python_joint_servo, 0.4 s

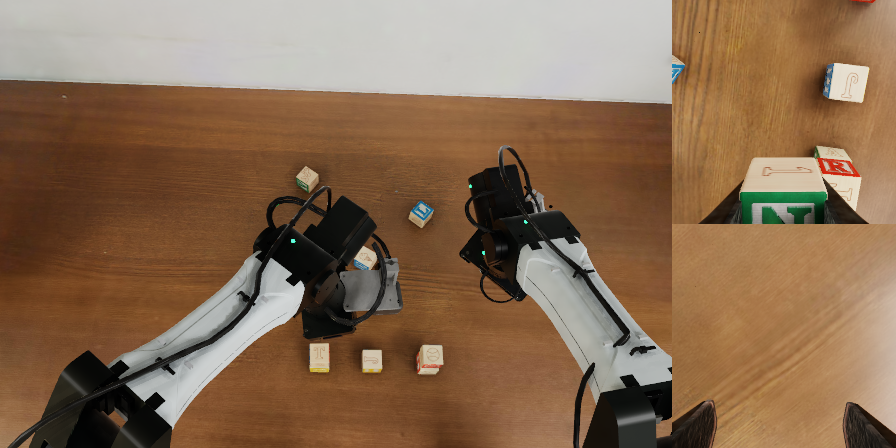R joints 12 96 70 -49 16 50, 358 -214 120, 28 -23 -93, -64 -77 0, 61. L joints -36 98 73 -56 8 44, 267 28 127, 6 -23 -97, -98 -17 -2, 30. Camera 37 26 906, 43 1 -90, 5 -100 1
right.servo_j([0.210, 1.680, 1.222, -0.852, 0.278, 0.881])
right.gripper.move(0.061)
left.servo_j([-0.627, 1.708, 1.277, -0.970, 0.148, 0.769])
left.gripper.move(0.030)

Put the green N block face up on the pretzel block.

right.servo_j([0.306, 1.940, 1.524, -0.964, 0.273, 0.963])
right.gripper.move(0.060)
left.servo_j([-0.573, 1.537, 1.152, -1.044, 0.194, 0.916])
left.gripper.move(0.018)
